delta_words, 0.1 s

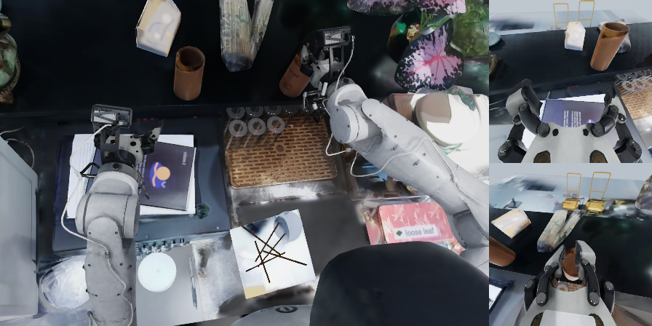R 298 709 579, -30 27 92, 95 0 31, 19. L -101 777 388, 3 27 96, 100 -2 -3, 120. Camera 1072, 18 92 35, 98 -20 0

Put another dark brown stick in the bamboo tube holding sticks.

R right 5 up 11 near 22 tipnear 3 ccw 3 tipright 2 open 1
